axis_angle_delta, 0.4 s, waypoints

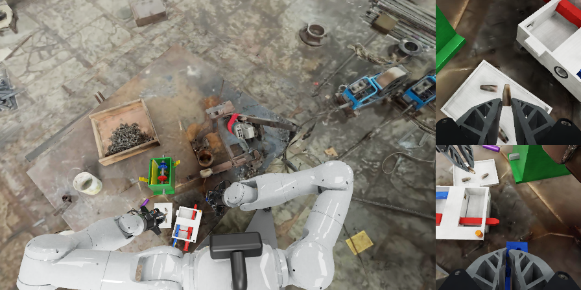R 262 66 136, 13 52 -84, 97 -24 0, 5. L 215 302 46, 28 -40 -87, -83 -56 -1, 9. Camera 51 39 1213, 41 -2 -91, -5 -100 -1

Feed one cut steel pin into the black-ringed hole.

right position: 0.0 0.0 0.0; gripper: 0.0
left position: -1.5 -0.9 1.5; rotation: -0.02 0.01 -1.00 35.4; gripper: 0.0
